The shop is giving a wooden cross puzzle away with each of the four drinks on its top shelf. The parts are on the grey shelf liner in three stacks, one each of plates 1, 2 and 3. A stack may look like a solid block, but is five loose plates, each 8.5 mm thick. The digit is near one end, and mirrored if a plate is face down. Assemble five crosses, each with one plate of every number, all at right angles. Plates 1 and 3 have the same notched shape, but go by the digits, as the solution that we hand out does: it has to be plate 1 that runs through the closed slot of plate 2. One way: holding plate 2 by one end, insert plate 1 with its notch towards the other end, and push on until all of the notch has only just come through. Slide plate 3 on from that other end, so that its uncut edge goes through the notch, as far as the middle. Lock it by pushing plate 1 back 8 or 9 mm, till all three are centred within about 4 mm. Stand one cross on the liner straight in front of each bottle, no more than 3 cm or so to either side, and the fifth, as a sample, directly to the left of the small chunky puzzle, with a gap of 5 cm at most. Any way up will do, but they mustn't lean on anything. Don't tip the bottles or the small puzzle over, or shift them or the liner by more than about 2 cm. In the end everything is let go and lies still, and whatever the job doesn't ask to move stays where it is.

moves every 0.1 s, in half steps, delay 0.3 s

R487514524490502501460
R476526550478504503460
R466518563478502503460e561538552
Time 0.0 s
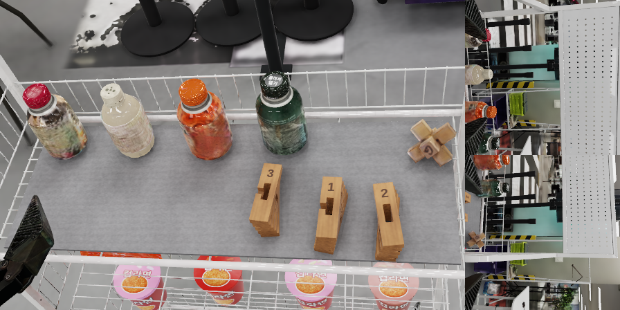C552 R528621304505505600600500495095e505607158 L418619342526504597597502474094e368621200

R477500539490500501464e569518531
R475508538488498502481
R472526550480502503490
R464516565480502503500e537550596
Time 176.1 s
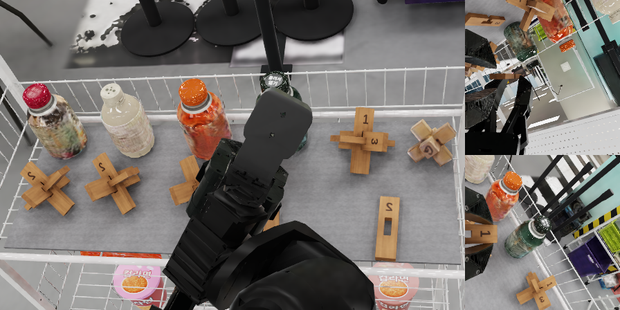C552 R480648360505561579581544461024e525620239 L470650340548490587535411470027e375625250

hold
hold
L504500516498498498500
L506500529496496499500
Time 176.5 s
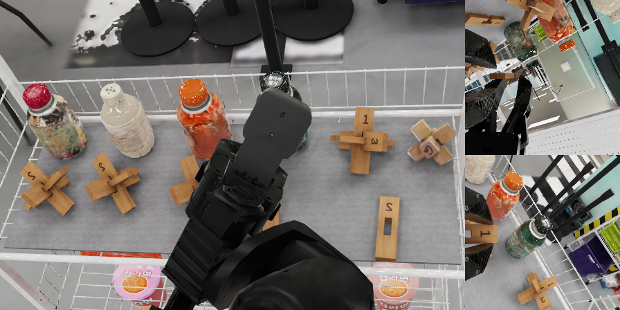C552 R480648360505562579581544461024e525619239 L470650340548490587535411471027e376625251

L511498535
L512500531
L508500517500500500473
Re511494505 L503500506500500500473
Re511494505 L500502500500500500481
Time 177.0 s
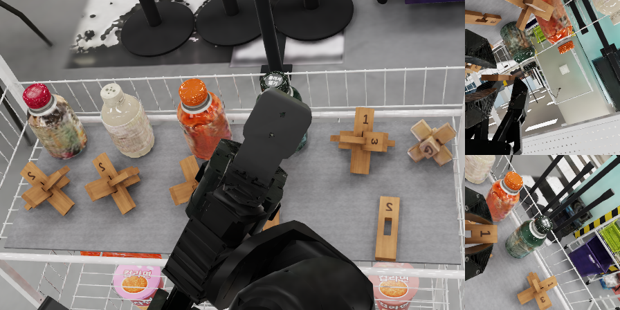C552 R480648360505562579581544461024e525619239 L471650345547491588535410473027e378624252

L500500500500500500493
L500500500500500500493
L500500500500500500493
R502500500500500500518
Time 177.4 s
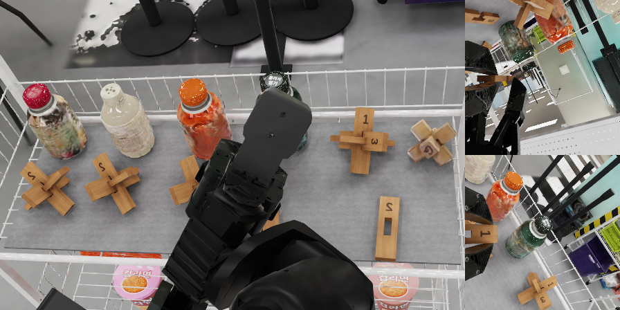C552 R480648360505562579581544461024e526619239 L472650346546491588535410473008e379624253

R502500500500500500518
R500500500500500500516
R498500500500500500508
hold
hold
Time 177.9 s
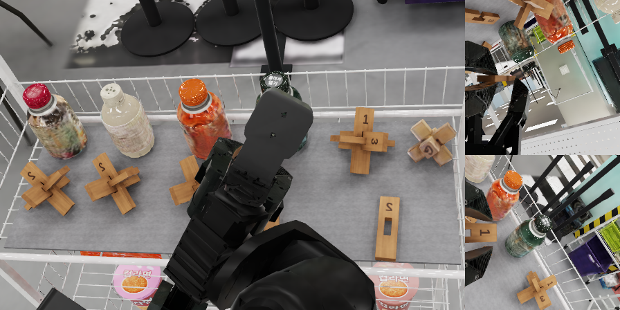C552 R480648360505562579581544461036e526619239 L472650346546491588535410473008e379624253

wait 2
R500484482
R501466464
R523474463501494490500 L494494499501516494493
R548490469500490482500 L486488498502530488493
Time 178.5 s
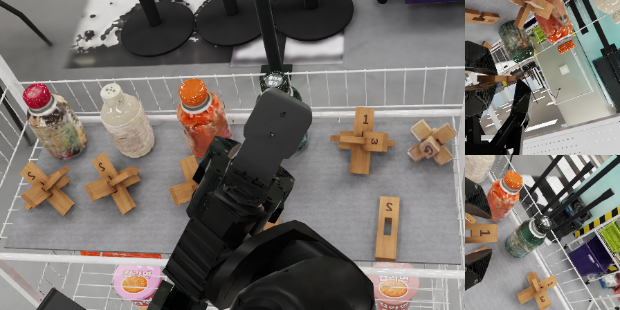C552 R480648360505562578581543460041e527618239 L472650346546491588535410473008e378624253

R568506477499490478500 L476484505504528487493
R568512483501490476500 L486480500504528487493
R555514487501492480500 L490488499503522492493
R551522487500492482500 L486488502503520492493
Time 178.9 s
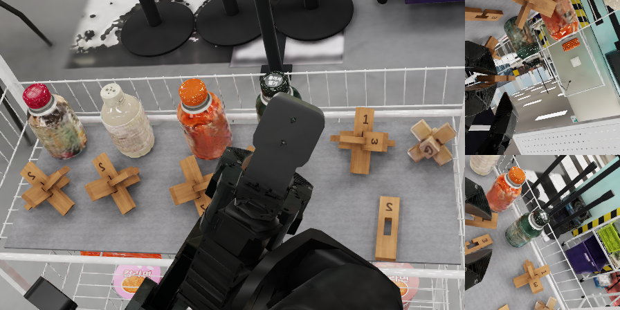C552 R487645353507562578586536464041e534617236 L470649346557488581526409468008e371622255

R554532485499490480500 L490486499503524490493
R553530487499492480500 L484492504501520492493
R549538486498492482500e519494477 L484490504503520492493
R549546488498492482500e517494476 L486490500503524490493
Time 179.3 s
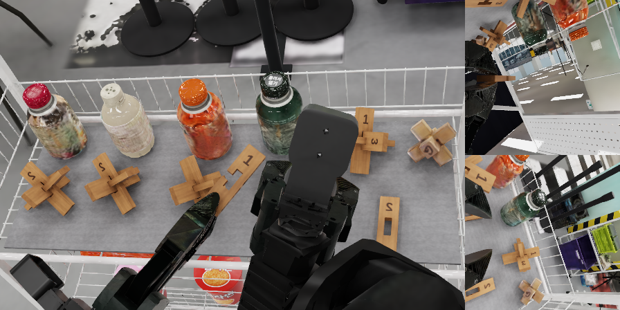C552 R499648351511560580592523470041e544613232 L468646345570481569512408463008e363618258

R552548485498496482500 L483492506503520492493
R545546490498494484500 L484492504503520492493
R537546493498494486500 L486494502501522492493
R535542493498496488500 L484496504501518494493
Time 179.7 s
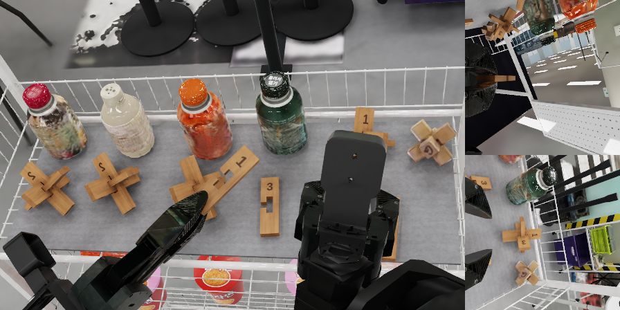C552 R509655349515558580596510475041e549611228 L466644345578475557499408460008e360614262

R521532493499498492500 L488496504502510498493e503498508
R512528498 L492498501502510498493
R504526503 L492496501501510494493
R503526504 L492498503501510496493
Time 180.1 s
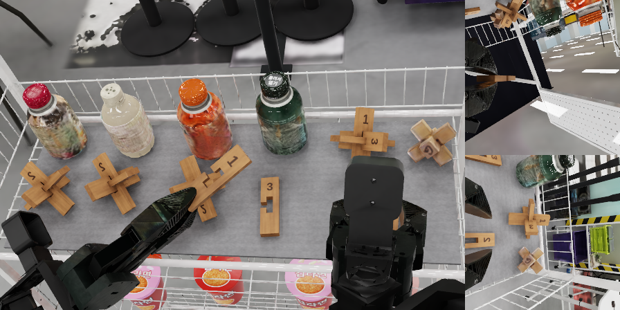C552 R516663348517557580598501478041e551609226 L463642345584469545488409460008e360611266

R503520504 L494500503500508498493
R501516504 L496498503500508498493
R501514504 L496496501499508496493
R503514506 L496496501501506496493
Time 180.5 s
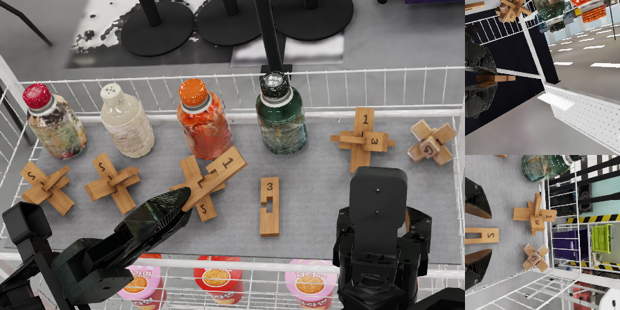C552 R518668348518557580598500478041e550610226 L462642344586467539483410460008e361611268

R503514506 L496498501502506498493
R503508504
hold
hold
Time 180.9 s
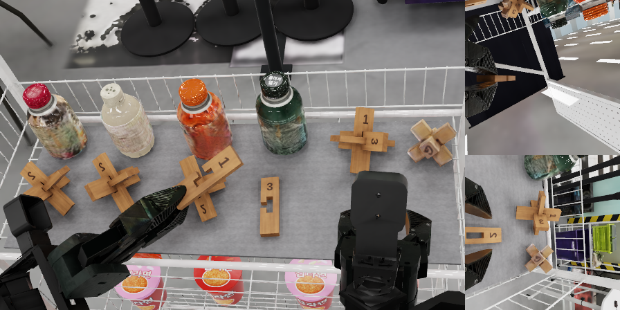C552 R518671349518557580598500478041e549611226 L461641344587464534479411460008e362610270

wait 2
R500520500
R500540500
R499546496
R499536494
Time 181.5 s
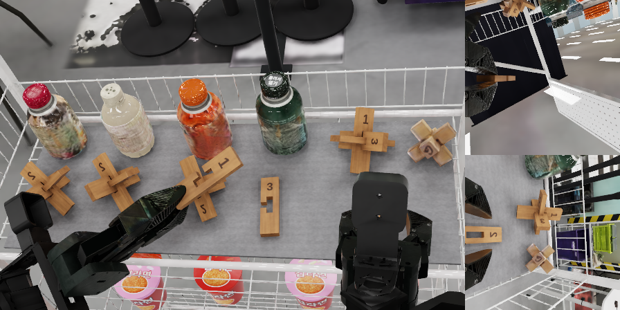C552 R518672350518557580598500478041e548611226 L461641344587464533478411460008e363610271

R499518496498500500460
R499508496498500500460
R500504498500500500467
R500502498500500500476
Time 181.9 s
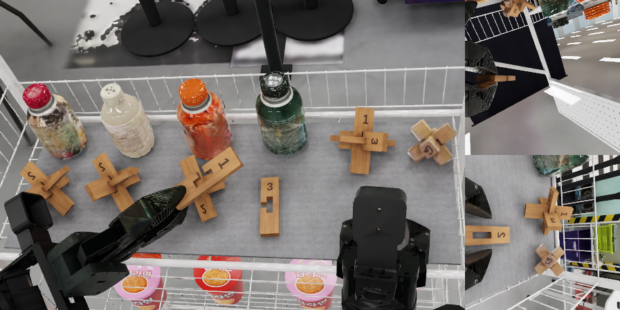C552 R518678350518557580598500478037e546613227 L461641344587464533478411461008e363610271

R500504498500500500476
R499504496500500500476
R499480496
R500458498
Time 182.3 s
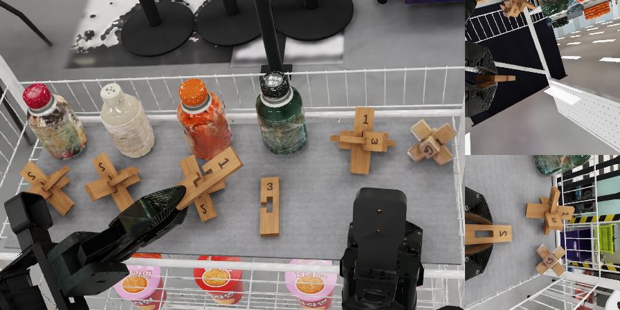C552 R518679350518557580598500478024e546613227 L461641344587464533478411460008e363610271

R493440505503494506490
R485436508506490511490
R477440509511486519490
R467446508513482524490e521488477
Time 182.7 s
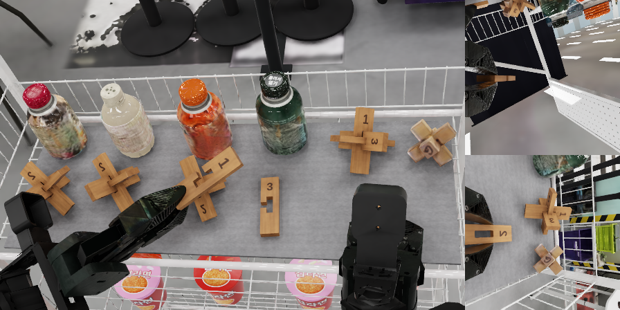C552 R517675349517558580598501479024e548612226 L461641344587464533478411460008e363610271

R468452504511480525490
R469450506512480527490
R471448508512480527490
R469450506512480527490
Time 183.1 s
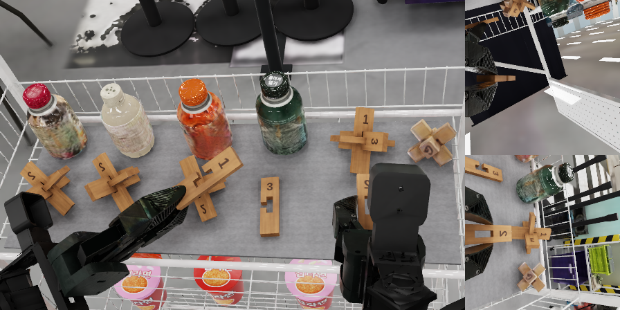C552 R511664350498554584598516491024e553608223 L461641344587464533478411460008e363610271

R469448506512480527490
R469450506512480527490
R473452508511482525490
R474454505511482525490
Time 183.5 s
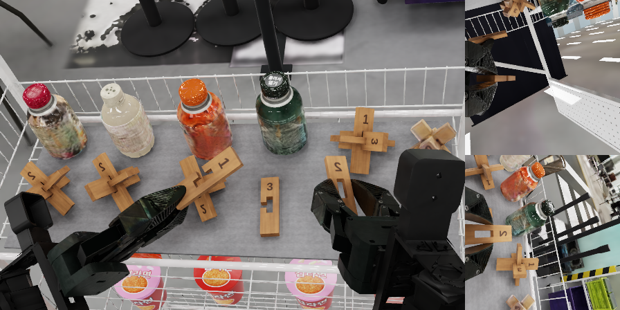C552 R503654351474544586593536509024e556605220 L461641344587464533478411460008e363610271

R473452508512480527490
R475452509512482527490e489510508
R473450512511482525490e485514512
R471454508512482527490
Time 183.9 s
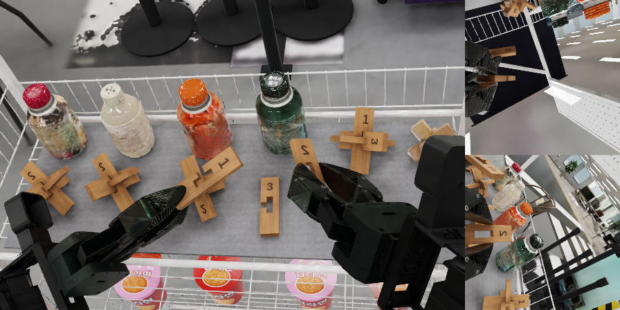C552 R495644351454530583581552526024e557605220 L461641344587464533478411460008e363610271

R487470508508490515490
R489476508506492511490
R480470505506488515490
R481472507506488515490
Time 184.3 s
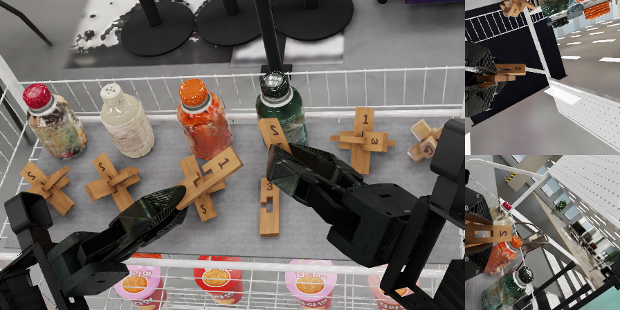C552 R489635352438514578566563541024e555607223 L461641344587464533478411460008e363610271

R482488502505494507490
R484498498
R483502494500500502490
R483502494
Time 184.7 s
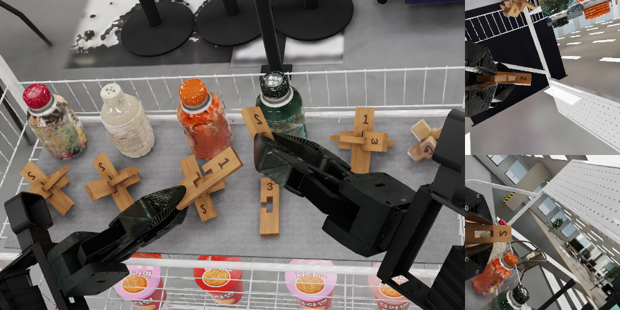C552 R485630353432505573556567548024e553607225 L461641344587464533478411460008e363610271

R485502496502498502490
R483502496
R487504496
R492500497
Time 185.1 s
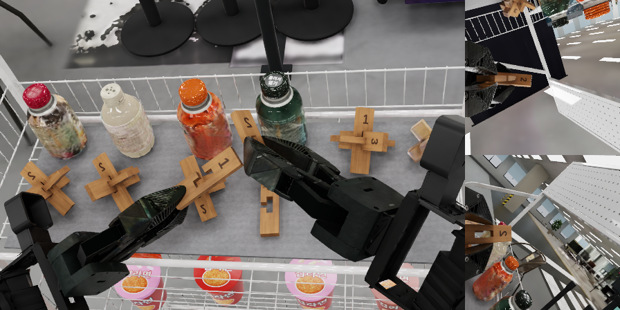C552 R482631352431504573555568549024e552609225 L461641344587464533478411460008e363610271

R496498499
hold
hold
hold
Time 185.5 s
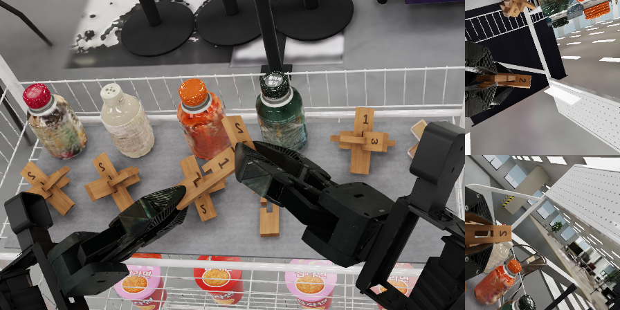C552 R480632351431503572555568549024e551610225 L461641344587464533478411460008e363610271

R502494500501502504490
R502490500501504506490
R498494498
R492500497
R487502496
R485504494
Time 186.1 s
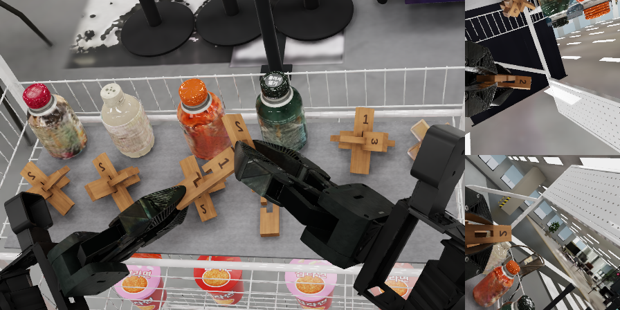C552 R479631351432502573554569548024e550610224 L461641344587464533478411460008e363610271

R489504495
R494506503
R495506509
R496508513
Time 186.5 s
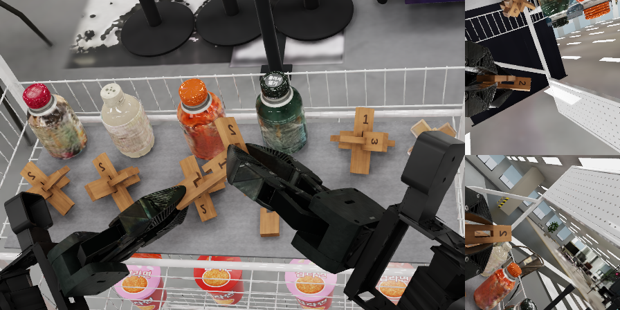C552 R477631350432501574554569548024e549611224 L461641344587464533478411460008e363610271

R495508511
R497508506489490509490
R496506503480480519490
R494504503479476521490
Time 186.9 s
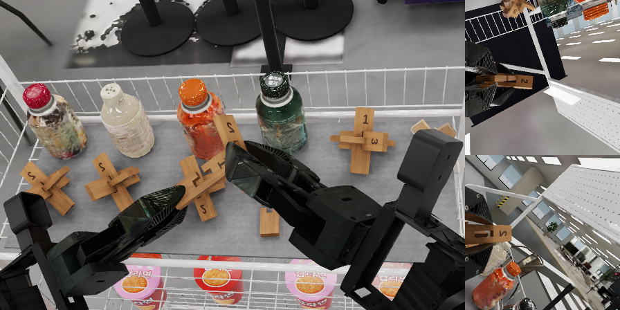C552 R477632352432501574554569548024e548611226 L460641345587464533478411460008e363610271

R494504503477476521490
R492506501477476521490
R490504497479476523490
R489504495490486513490
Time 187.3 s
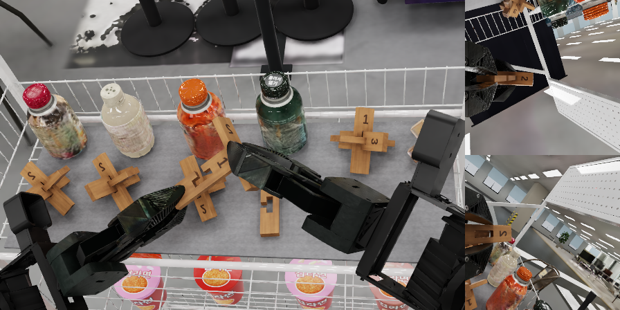C552 R477633353423501564537581544024e548609232 L460641345587464533478411460008e363610271

R491502495
R489504495 L496502501
R485504494
R483504494
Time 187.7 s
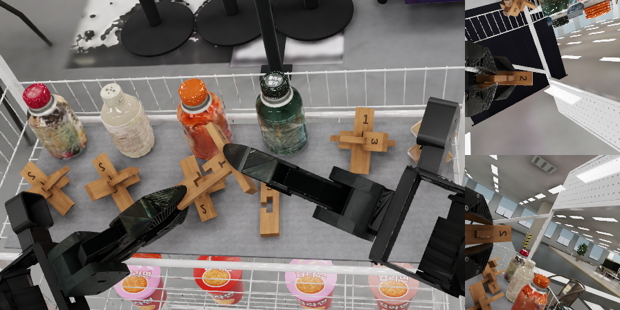C552 R475634352416497554522590539024e546607240 L461641344587464533478411460008e363610271

R483504494
R483504494
R483504494
R481504494
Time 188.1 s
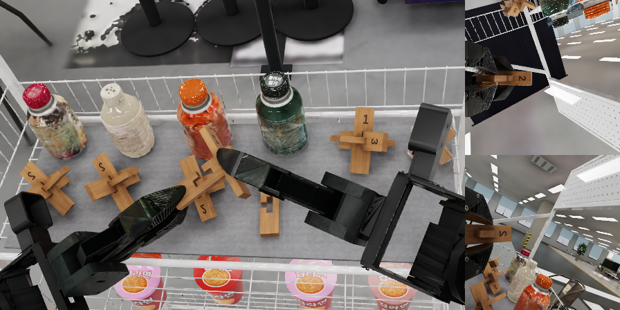C552 R472635351416497554522589539024e546608240 L461641344587464533478411460008e363610271

R483504496
R483504496
R483504494
R483504492
